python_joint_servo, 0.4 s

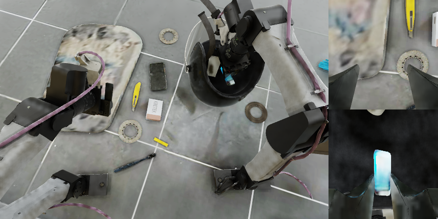R joints 12 112 111 -79 6 -1, 366 -247 184, 18 -6 -98, 22 -97 10, 22. L joints -23 70 58 -43 -5 -8, 276 203 170, 57 -15 -81, -24 -97 1, 73. Camera 66 3 728, 30 -3 -95, -3 -100 2
right.servo_j([0.216, 1.956, 1.938, -1.386, 0.101, -0.024])
right.gripper.move(0.022)
left.servo_j([-0.400, 1.224, 1.020, -0.744, -0.083, -0.131])
left.gripper.move(0.073)

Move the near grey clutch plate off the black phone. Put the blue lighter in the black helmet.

right.servo_j([0.178, 2.062, 1.909, -1.255, 0.120, -0.045])
right.gripper.move(0.000)
left.servo_j([-0.341, 1.229, 1.084, -0.765, -0.055, -0.070])
left.gripper.move(0.074)
